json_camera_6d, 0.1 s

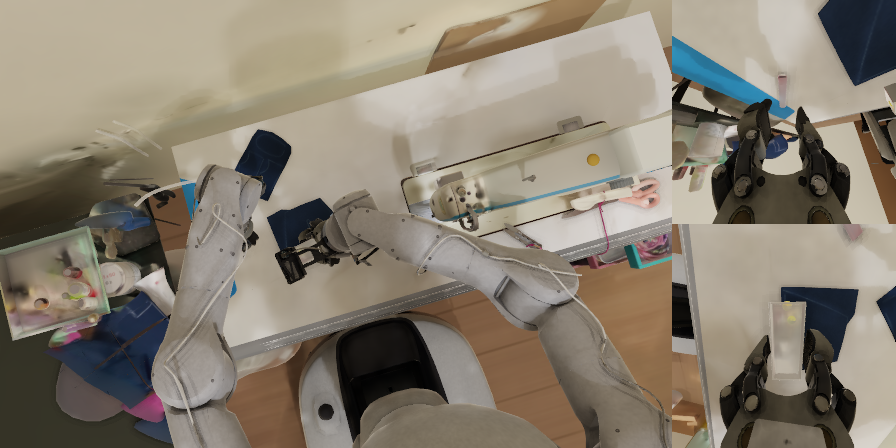R -49 54 1076, -39 24 89, -44 -90 6, 47. L -219 43 1073, -12 40 91, 93 36 -4, 30. Camera 1132, 0 -7 -100
{"right": {"position": [-0.049, 0.054, 1.076], "rotation": [-0.811, 0.369, -0.455, -0.439, -0.897, 0.055], "gripper": 0.047}, "left": {"position": [-0.219, 0.043, 1.073], "rotation": [0.342, -0.841, 0.420, 0.932, 0.361, -0.036], "gripper": 0.030}}

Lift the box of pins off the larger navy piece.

{"right": {"position": [-0.023, 0.088, 1.082], "rotation": [-0.810, 0.379, -0.447, -0.449, -0.892, 0.058], "gripper": 0.035}, "left": {"position": [-0.224, 0.047, 1.054], "rotation": [0.343, -0.839, 0.422, 0.930, 0.366, -0.029], "gripper": 0.030}}
